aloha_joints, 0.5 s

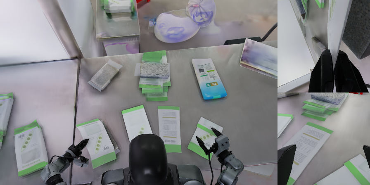R joints 19 -21 -63 -36 34 38 70, 176 -276 163, 87 40 -29, 40 -92 -5, 82. L joints 29 72 37 19 70 -68 37, 193 299 99, 71 -57 -41, -20 40 -89, 3. Camera -17 29 1001, 46 0 -89, -5 -100 -2
[0.507, 1.264, 0.647, 0.324, 1.222, -1.193, 0.649, 0.04, 0.337, -0.359, -1.103, -0.629, 0.589, 0.655, 1.224, 1.00]

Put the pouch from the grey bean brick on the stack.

[0.509, 1.264, 0.658, 0.322, 1.205, -1.194, 0.658, 0.00, 0.337, -0.359, -1.103, -0.629, 0.589, 0.655, 1.224, 1.00]
